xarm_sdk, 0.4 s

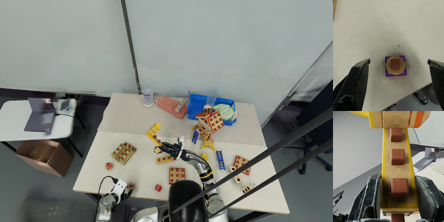R 332 90 241, 29 95 15, 87 -20 -46, 31. L 174 262 76, 68 -37 -63, -52 -85 -7, 56. Camera -103 78 1016, 66 -1 -75, 2 -100 3
right.set_servo_cartesian([331.7, 90.3, 240.8, -72.3, -61.4, -32.8])
right.set_gripper_position(326)
left.set_servo_cartesian([173.9, 262.3, 75.7, -174.0, -50.5, -36.3])
left.set_gripper_position(580)

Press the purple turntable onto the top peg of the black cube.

right.set_servo_cartesian([331.7, 90.2, 240.7, -72.4, -61.4, -32.8])
right.set_gripper_position(0)
left.set_servo_cartesian([164.2, 270.7, 63.7, -177.6, -47.4, -32.4])
left.set_gripper_position(573)
